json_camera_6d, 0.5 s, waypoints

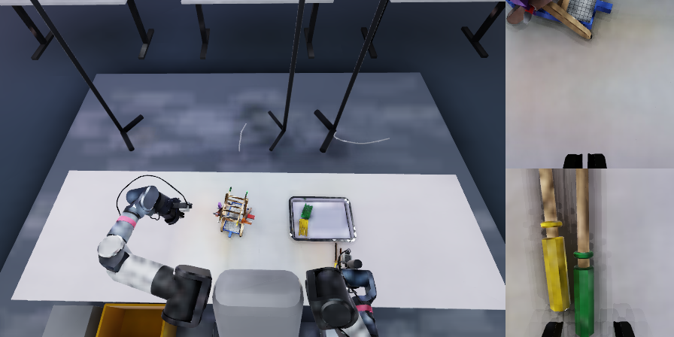R 432 532 1282, 6 37 93, 97 18 -13, 30. L -339 226 1255, 43 48 77, -1 85 -53, 0. Camera 1400, -1 -53 -85
{"right": {"position": [0.432, 0.532, 1.282], "rotation": [0.218, -0.910, 0.353, 0.974, 0.182, -0.133], "gripper": 0.030}, "left": {"position": [-0.339, 0.226, 1.255], "rotation": [0.901, -0.224, -0.371, -0.005, 0.851, -0.526], "gripper": 0.000}}

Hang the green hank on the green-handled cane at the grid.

{"right": {"position": [0.430, 0.536, 1.290], "rotation": [0.217, -0.910, 0.354, 0.975, 0.182, -0.129], "gripper": 0.030}, "left": {"position": [-0.339, 0.226, 1.255], "rotation": [0.901, -0.224, -0.371, -0.005, 0.851, -0.526], "gripper": 0.000}}
